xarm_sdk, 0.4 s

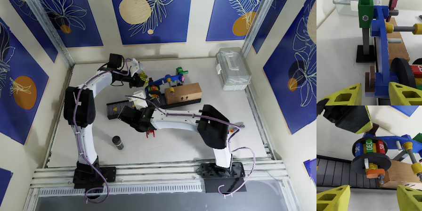R 298 32 190, 90 -14 -41, 6 -90 44, 49. L 453 47 174, 14 -89 -44, -98 -18 4, 27. Camera -196 -23 941, 53 1 -85, -3 -100 -3
right.set_servo_cartesian([297.9, 31.5, 190.1, 133.4, -53.1, 44.1])
right.set_gripper_position(452)
left.set_servo_cartesian([453.0, 47.5, 174.2, 174.3, -64.0, -74.4])
left.set_gripper_position(243)

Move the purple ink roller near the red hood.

right.set_servo_cartesian([297.9, 31.4, 189.9, 133.3, -53.0, 44.1])
right.set_gripper_position(456)
left.set_servo_cartesian([454.4, 48.8, 182.4, 179.6, -64.7, -79.5])
